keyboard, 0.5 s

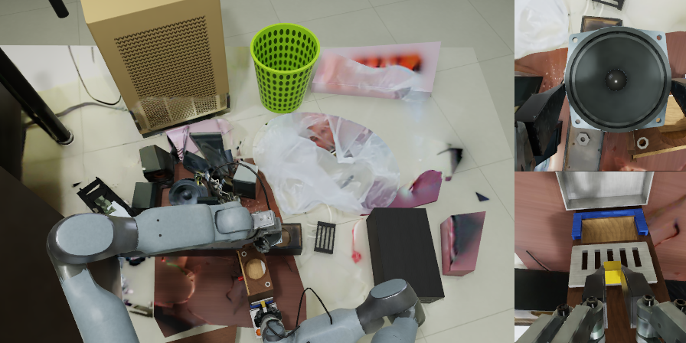R 0 1400 218, -15 83 54, -97 -1 -26, 14. L 15 1140 399, 30 93 22, 18 17 -97, 82. Camera 1528, -1 88 48, 100 2 0

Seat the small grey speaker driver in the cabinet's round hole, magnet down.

R> x14 L> a16 f20 s51 i5 q3 j1 x16
